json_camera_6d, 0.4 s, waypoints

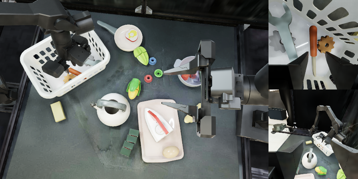R 71 -3 390, -98 -3 22, 6 -99 15, 60. L -243 -84 706, -10 53 84, -42 74 -52, 38. Camera 712, 2 -27 -96
{"right": {"position": [0.071, -0.003, 0.390], "rotation": [-0.211, -0.163, -0.964, 0.063, -0.986, 0.153], "gripper": 0.060}, "left": {"position": [-0.243, -0.084, 0.706], "rotation": [0.901, 0.407, -0.152, -0.423, 0.744, -0.517], "gripper": 0.038}}

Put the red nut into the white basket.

{"right": {"position": [0.071, -0.004, 0.386], "rotation": [-0.207, -0.165, -0.964, 0.060, -0.986, 0.156], "gripper": 0.060}, "left": {"position": [-0.242, -0.083, 0.701], "rotation": [0.907, 0.394, -0.148, -0.415, 0.779, -0.471], "gripper": 0.044}}
